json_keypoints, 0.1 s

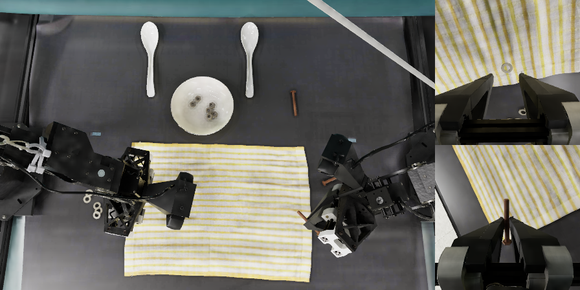R -105 -156 110, -19 56 -81, 74 -46 -49, 4. L -59 170 36, -1 0 -100, -98 19 1, 29. Camera -162 6 797, 27 1 -96, 2 -100 -1
{"right": {"points": [-82.4, -222.9, 207.1, -114.3, -150.5, 116.1, -96.2, -161.6, 104.2]}, "left": {"points": [-57.4, 170.0, 156.0, -83.0, 174.6, 36.3, -34.7, 165.5, 35.7]}}

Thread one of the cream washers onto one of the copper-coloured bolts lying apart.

{"right": {"points": [-82.5, -222.8, 207.1, -112.7, -151.4, 115.0, -97.9, -160.6, 105.2]}, "left": {"points": [-57.3, 170.9, 153.0, -83.3, 175.8, 33.3, -34.2, 166.5, 32.7]}}
